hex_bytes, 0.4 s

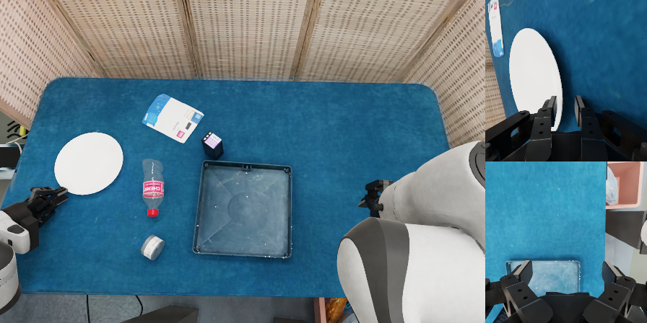R 238 574 92, 0 100 1, -8 1 -100, 85. L -534 844 230, 34 67 66, -30 74 -60, 24. Camera 875, 0 93 37, 100 0 0

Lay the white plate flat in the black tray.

8008008008008008000007FC7CE82F800800800B91
